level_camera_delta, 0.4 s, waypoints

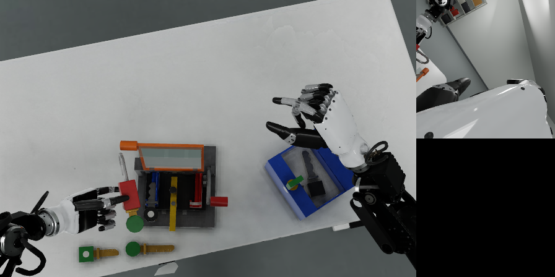R 108 828 259, -99 -3 12, 8 -90 43, 50, tips -18 110 203, -17 182 218, -32 110 174, -53 115 167, -72 125 156. L -169 1057 158, 93 -7 36, -8 93 37, 60, tips 29 102 189, 31 195 198, 39 126 148, 60 131 142, 81 134 135. Camera 1276, 0 97 25, 100 0 0

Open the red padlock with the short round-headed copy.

R500500500500500500506t500500500i500500500m500500500 L445549503503519563454t500500500i500500500
